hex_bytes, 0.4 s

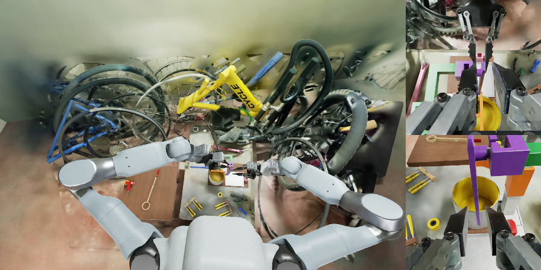R 163 1026 292, -84 53 7, 6 -2 100, 20. L 111 908 293, 74 68 -2, -4 2 -100, 17. Camera 1187, -1 89 46, 100 1 0

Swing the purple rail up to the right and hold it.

7FF7EA9277E48027D7CD3800800800800800800D53
